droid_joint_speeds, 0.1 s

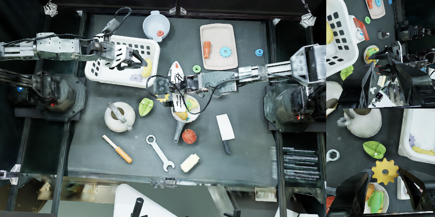R joints 1 11 15 -8 26 -1, -2 46 125, 4 60 -80, 98 11 14, 51. L joints 12 -32 44 -4 24 -70, 63 119 241, 13 -79 -59, -17 -61 78, 33. Camera -287 27 1003, 26 2 -97, 5 -100 0

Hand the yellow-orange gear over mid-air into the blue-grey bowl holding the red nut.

[-0.25, -0.27, 0.23, 0.00, -0.35, -0.11, 0.39, 0.00, 0.09, -0.01, 0.05, -0.06, -0.05, 0.47]
